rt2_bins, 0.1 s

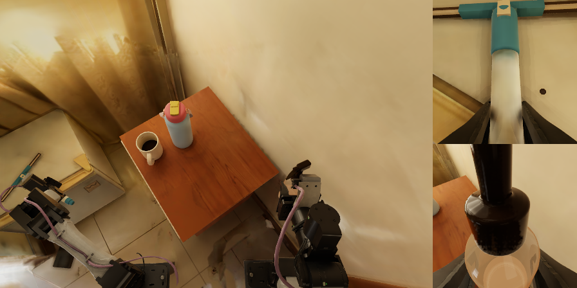R 231 -238 269, 87 -2 -50, -3 -100 0, 48. L 354 732 -184, 33 64 -69, 88 -47 -1, 28. Camera 78 -18 927, 39 -2 -92, -3 -100 2

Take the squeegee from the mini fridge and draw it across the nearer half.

0 128 128 128 128 128 128 242 127 118 145 128 130 125 255
